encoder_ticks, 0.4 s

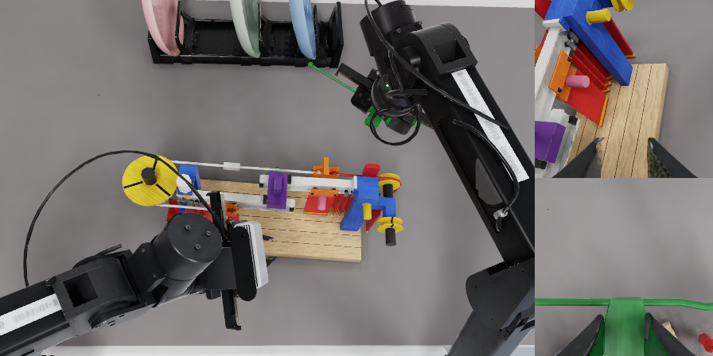R joints 19 105 112 -74 9 50, 408 -194 215, 36 -7 -93, -50 -85 -13, 21. L joints -61 68 54 -22 2 32, 185 -18 210, 37 -71 -60, -91 -14 -39, 22. Camera -5 9 853, 42 -4 -91, 0 -100 4
2261,3245,3317,1206,2147,2613,21,1359,2820,2659,1800,2074,2408,22

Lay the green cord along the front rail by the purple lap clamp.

2327,3199,3326,1193,2097,2475,0,1335,2859,2642,1929,1984,2595,21
